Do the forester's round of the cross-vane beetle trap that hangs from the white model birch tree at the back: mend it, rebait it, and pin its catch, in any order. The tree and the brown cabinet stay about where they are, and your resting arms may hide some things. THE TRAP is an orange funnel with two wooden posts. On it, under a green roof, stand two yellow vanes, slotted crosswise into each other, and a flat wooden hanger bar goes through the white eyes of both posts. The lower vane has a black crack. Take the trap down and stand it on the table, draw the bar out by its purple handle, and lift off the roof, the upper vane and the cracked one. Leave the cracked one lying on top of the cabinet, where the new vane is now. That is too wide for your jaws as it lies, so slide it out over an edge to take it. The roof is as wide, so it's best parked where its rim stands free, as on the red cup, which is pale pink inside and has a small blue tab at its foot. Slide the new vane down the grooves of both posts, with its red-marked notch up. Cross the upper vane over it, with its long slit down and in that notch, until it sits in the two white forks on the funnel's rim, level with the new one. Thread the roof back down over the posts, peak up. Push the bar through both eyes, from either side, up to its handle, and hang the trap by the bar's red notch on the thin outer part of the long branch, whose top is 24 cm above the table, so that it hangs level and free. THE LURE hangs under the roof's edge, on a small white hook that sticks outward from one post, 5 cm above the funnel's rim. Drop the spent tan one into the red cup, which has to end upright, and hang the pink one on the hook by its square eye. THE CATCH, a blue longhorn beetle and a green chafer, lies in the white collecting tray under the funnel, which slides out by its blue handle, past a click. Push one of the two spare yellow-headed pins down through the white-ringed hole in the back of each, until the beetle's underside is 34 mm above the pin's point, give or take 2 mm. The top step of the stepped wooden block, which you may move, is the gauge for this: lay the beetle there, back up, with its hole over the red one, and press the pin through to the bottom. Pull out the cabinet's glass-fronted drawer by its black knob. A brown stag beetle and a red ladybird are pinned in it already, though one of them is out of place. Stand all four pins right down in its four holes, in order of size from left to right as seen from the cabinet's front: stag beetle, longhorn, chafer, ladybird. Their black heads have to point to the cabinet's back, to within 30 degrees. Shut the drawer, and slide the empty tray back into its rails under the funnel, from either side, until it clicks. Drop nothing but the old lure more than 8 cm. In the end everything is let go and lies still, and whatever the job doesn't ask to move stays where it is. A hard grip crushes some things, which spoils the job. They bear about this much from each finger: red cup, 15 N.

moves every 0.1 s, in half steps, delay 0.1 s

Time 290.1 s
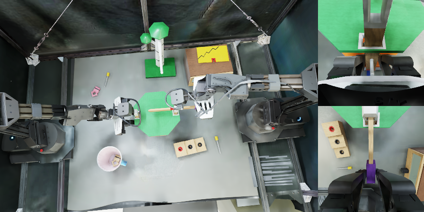C573 R535708312499600499508499400016 L476731306580560503494504600020

R488494499500500498490
R486496499
R484498499
R488498499
R488498499
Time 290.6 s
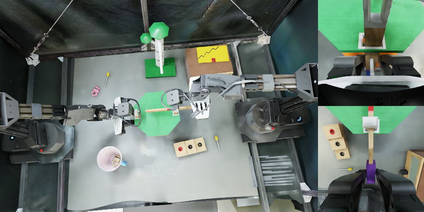C573 R532708311501600499508499400016 L476731306580560503494504600020

R488498499
R488498499
R494498501
hold
R500496502
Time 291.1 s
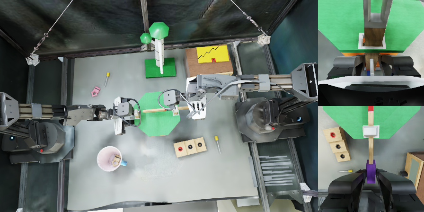C573 R529708311501600499508499400016 L476731306580560503494504600020

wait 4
R496496500
R490496499
R486496499502500502490
R488498499
R488498499
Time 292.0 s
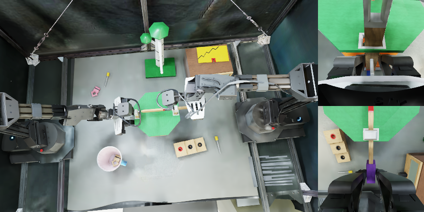C573 R528707311501600500508499400016 L476731306580560503494504600020

R486498499
R486498499
R486496499
R490498499
R490498499
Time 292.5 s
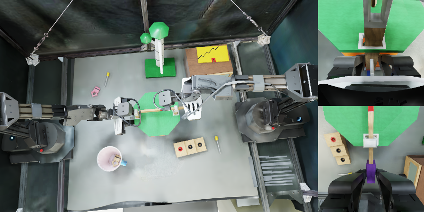C573 R525707311501600500508500400016 L476731306580560503494504600020

R488498499
R486498499
R484498499
R488498499
R488498499
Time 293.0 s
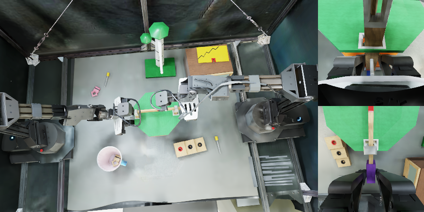C573 R523707311501600500508500400016 L476731306580560503494504600020

R486500499
R486498501
R486496501
R484496499
R486496499
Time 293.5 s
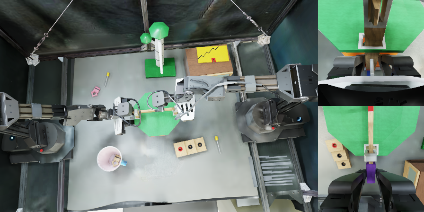C573 R519708310501600500508500400016 L476731306580560503494504600020

R486498499
R486498499
R486498499
R500500500500500500490
R500500500
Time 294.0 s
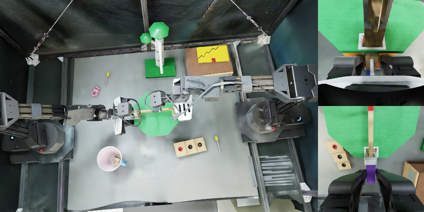C573 R518707310502600500509500400015 L476731306580560503494504600020

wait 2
L502500500502500500525
L500500500502500500525
L502498500502502500520
L504492500
L504492500
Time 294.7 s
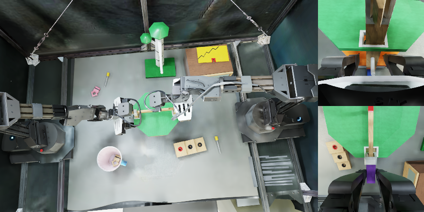C573 R518707310502600500509500400015 L476733307579561503493504600043

L506490499
L504490502
L506490501
L506490499
L504490500
L504490500
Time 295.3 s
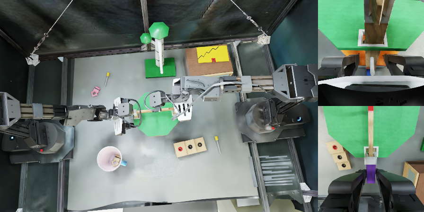C573 R518707310502600500509500400016 L476733306579561503493504600043

L506488501
L504490500
L486472499
L468458497
L452450500
L446452501506500497500
L427480512502488502500
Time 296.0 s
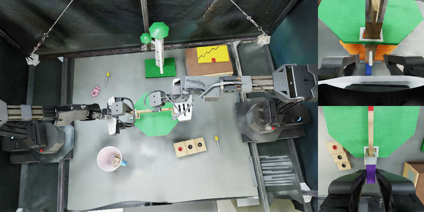C573 R518707310502600500508500400016 L468727306579561503491506599043

L410506524501476506500
L404526550497462510500
L406532570495450510500
L409532590495444512500
L414532596495442514500
